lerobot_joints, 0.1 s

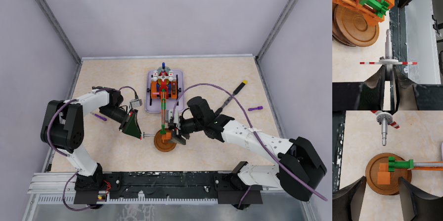R joints 42 72 41 -9 -40 -29, 175 -16 132, -1 87 -50, 100 1 -1, 54. L joints -12 102 62 -75 67 67, 181 117 118, -36 -87 -33, -69 1 73, 12. Camera -114 -18 855, 49 2 -87, 0 -100 -2
{"right_j1.pos": 42.3, "right_j2.pos": 72.5, "right_j3.pos": 40.8, "right_j4.pos": -9.0, "right_j5.pos": -39.7, "right_j6.pos": -29.4, "right_grip.pos": 62, "left_j1.pos": -12.5, "left_j2.pos": 102.2, "left_j3.pos": 62.3, "left_j4.pos": -75.5, "left_j5.pos": 67.5, "left_j6.pos": 67.1, "left_grip.pos": 14}

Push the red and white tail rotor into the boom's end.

{"right_j1.pos": 42.8, "right_j2.pos": 74.6, "right_j3.pos": 39.2, "right_j4.pos": -4.1, "right_j5.pos": -39.0, "right_j6.pos": -28.1, "right_grip.pos": 61, "left_j1.pos": -12.5, "left_j2.pos": 102.2, "left_j3.pos": 62.3, "left_j4.pos": -75.5, "left_j5.pos": 67.5, "left_j6.pos": 67.1, "left_grip.pos": 0}
